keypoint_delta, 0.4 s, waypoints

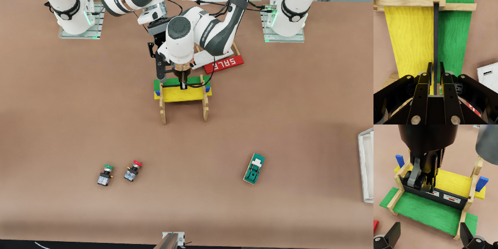R -66 899 601, 29 72 -62, -91 1 -42, 89. L -17 929 513, 3 100 1, -9 -1 100, 16. Camera 1033, 0 94 34, 100 0 0

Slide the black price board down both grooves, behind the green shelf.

R500500500500500500500500500 L496501499498500508499501492
